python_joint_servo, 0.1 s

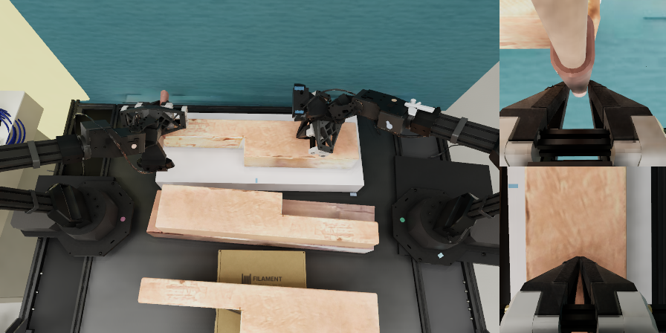R joints -29 -3 24 21 45 -46, 194 -87 154, 3 50 -87, 100 -2 3, 0. L joints 28 -20 50 64 50 80, 263 264 172, 78 1 -63, -1 100 0, 18. Camera -182 29 915, 35 1 -94, 2 -100 0
right.servo_j([-0.511, -0.047, 0.415, 0.372, 0.793, -0.800])
right.gripper.move(0.000)
left.servo_j([0.493, -0.340, 0.872, 1.110, 0.881, 1.391])
left.gripper.move(0.018)

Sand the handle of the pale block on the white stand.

right.servo_j([-0.506, -0.014, 0.417, 0.364, 0.805, -0.795])
left.servo_j([0.503, -0.341, 0.874, 1.117, 0.881, 1.388])
left.gripper.move(0.000)
